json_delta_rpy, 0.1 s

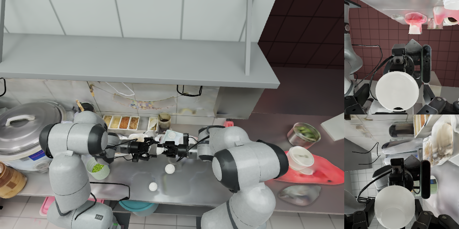R 382 28 230, 9 99 -10, -8 -9 -99, 64. L 379 34 227, -11 -99 12, 99 -11 0, 88. Camera -130 -54 1144, 65 1 -76, 4 -100 2

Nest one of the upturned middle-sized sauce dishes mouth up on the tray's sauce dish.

{"right": {"grip": 0.27}, "left": {"rotation": {"roll": 0.0, "pitch": -0.1, "yaw": -0.1}, "grip": 0.54}}
